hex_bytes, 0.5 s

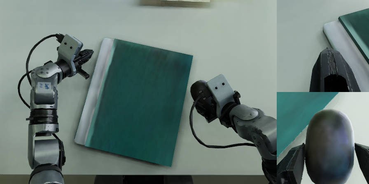R 190 644 122, -28 83 48, 87 0 50, 66. L -148 665 266, 54 55 64, 80 -8 -60, 0. Camera 702, 0 98 21, 100 0 0

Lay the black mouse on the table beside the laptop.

77B9367BC7287FE95E422800800800800800800FFF
